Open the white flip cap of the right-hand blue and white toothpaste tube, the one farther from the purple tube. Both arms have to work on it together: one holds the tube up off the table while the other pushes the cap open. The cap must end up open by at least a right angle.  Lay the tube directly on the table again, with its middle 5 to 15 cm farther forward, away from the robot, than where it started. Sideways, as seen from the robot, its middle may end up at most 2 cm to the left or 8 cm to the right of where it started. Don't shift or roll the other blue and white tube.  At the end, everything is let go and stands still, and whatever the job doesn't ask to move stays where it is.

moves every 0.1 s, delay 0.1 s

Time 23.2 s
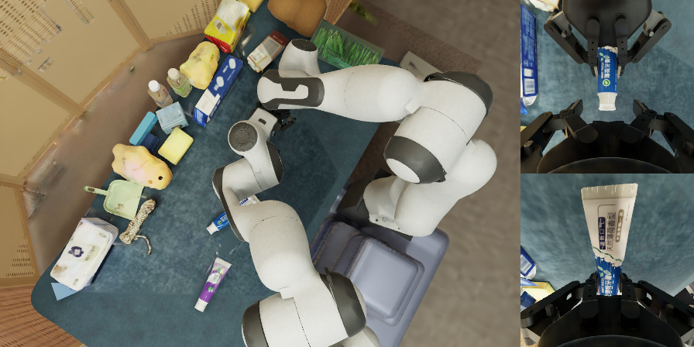C581 R509799326474586456586499449030e580661290 L501794314512598519585500448085e519671207

hold
hold
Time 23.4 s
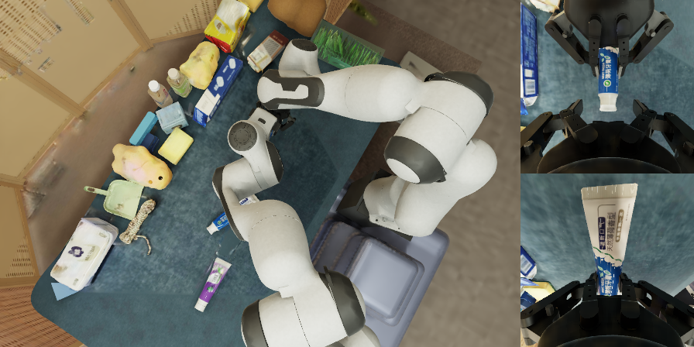C581 R509799327474586456586499449030e580661290 L501794314512598519585500448085e519671207

hold
L493512503
L486524506
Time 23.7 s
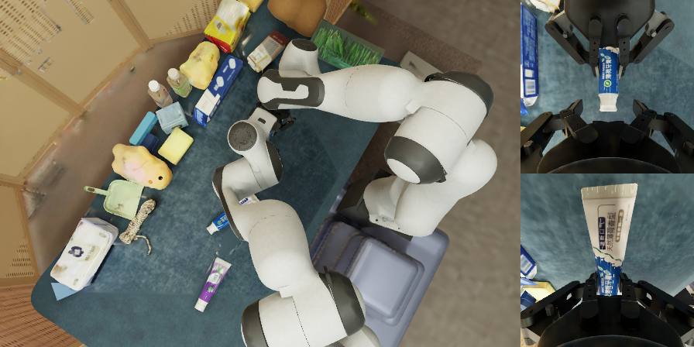C581 R509799327474586456586500449030e580661290 L501794315512597519585500448085e519671207

L482524508
L480519509
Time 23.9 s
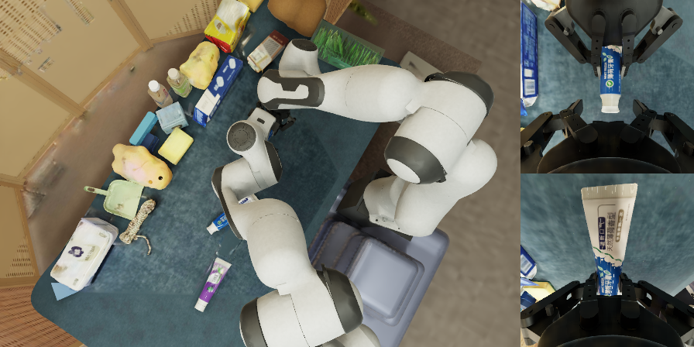C581 R509799327474586456586500449030e580661290 L500796315512597519586500448085e518672208

L482510510
L484502510
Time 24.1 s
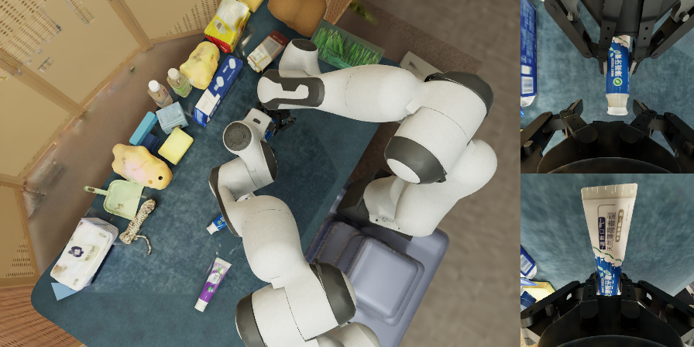C581 R509799327474586456586499449030e580661290 L497800316512597519586499449085e516675210

L486499507
L488498503
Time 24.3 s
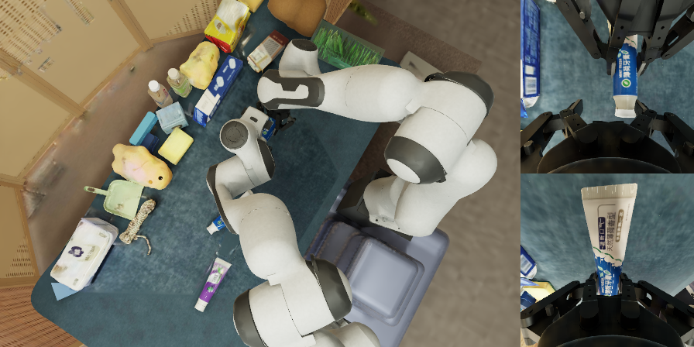C581 R509799327474586457586500448030e580661290 L495800318512597520586500450085e515676211

L487498498
R501501498 L485497495
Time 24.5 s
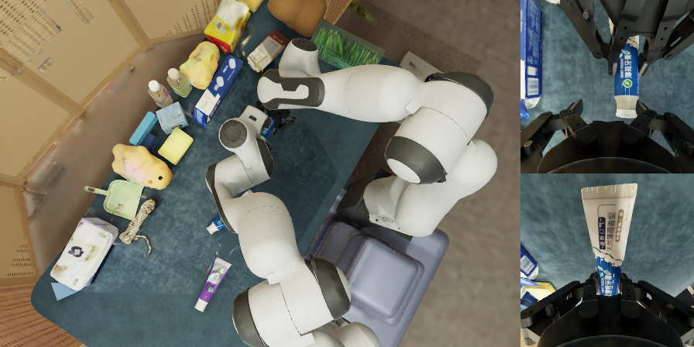C581 R509799327474587457585500448030e580661290 L495800319512597520586500450085e515677212

R501501498 L483497492
R501501498 L481496490
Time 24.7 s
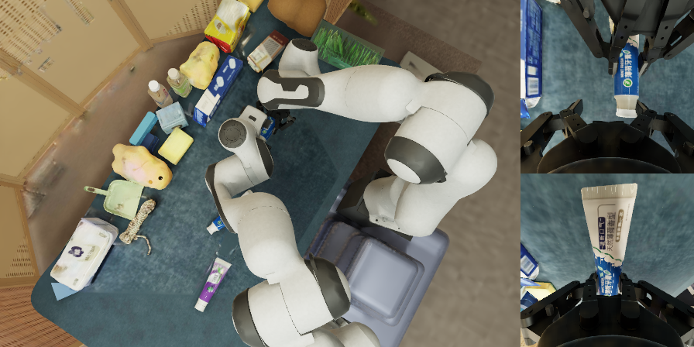C581 R508799327474587458585500448030e580661290 L494800318512597520586500450085e514677212

R502501497 L478496490
R502500496 L476495491
